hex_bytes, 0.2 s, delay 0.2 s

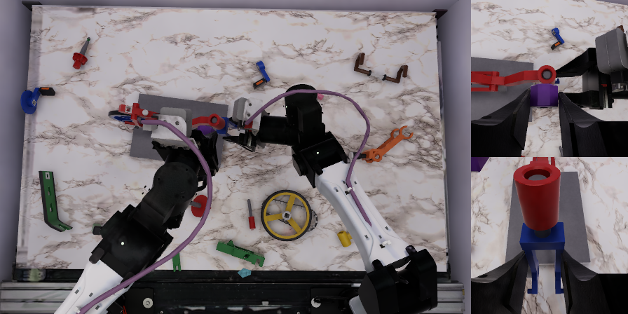R -8 711 124, -94 32 14, 15 -1 99, 37. L -53 598 95, 24 43 87, 95 -29 -12, 28. Camera 853, 1 100 8, 100 -1 0

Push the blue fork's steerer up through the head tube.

8448067F87FF81C7EDFFF800800800800800800FFF
